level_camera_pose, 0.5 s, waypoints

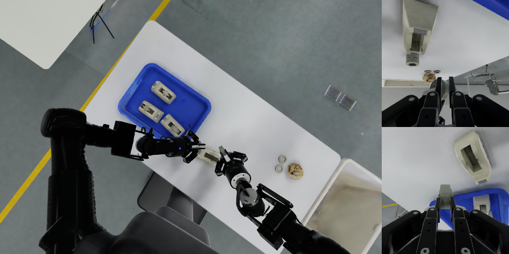R 137 844 -81, -19 87 47, -86 8 -50, 18. L 46 862 -51, 76 65 -2, 9 -7 99, 12. Camera 1003, 0 100 3, 100 0 0
R534711230481587547414508450018 L511715237576565498509493599012

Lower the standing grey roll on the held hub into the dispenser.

R530715224475588541431514429000 L505720236549586487533496594011
